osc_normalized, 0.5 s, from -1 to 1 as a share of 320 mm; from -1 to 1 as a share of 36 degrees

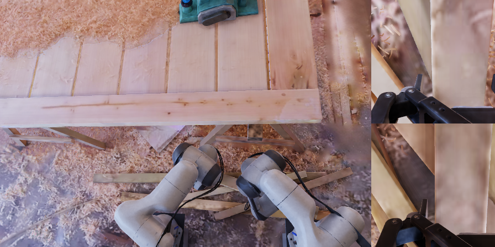R 224 -202 73, -6 -19 -98, -95 31 -1, 88. L 338 150 68, 2 7 -100, 94 -33 0, 88. Camera -5 -9 1986, 33 16 -93, 5 -99 -15

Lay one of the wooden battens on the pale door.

[0.000, 0.000, -0.008, 0.000, 0.000, 0.000, -1.00, 0.001, 0.000, -0.006, 0.000, 0.000, 0.000, -1.00]
